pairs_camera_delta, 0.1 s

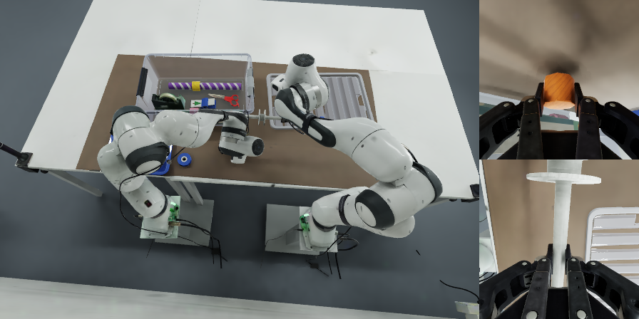R 196 -182 1081, -2 40 92, 1 -92 40, 17. L -86 -90 1284, -48 -12 87, -70 65 -29, 37. Camera 1171, 1 -39 -92

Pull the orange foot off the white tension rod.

R: position x=+0 y=+0 z=+0 grip=-16 | L: position x=+3 y=+3 z=+2 rotation rx=-0.1 ry=+0.8 rz=+0.6 grip=-31
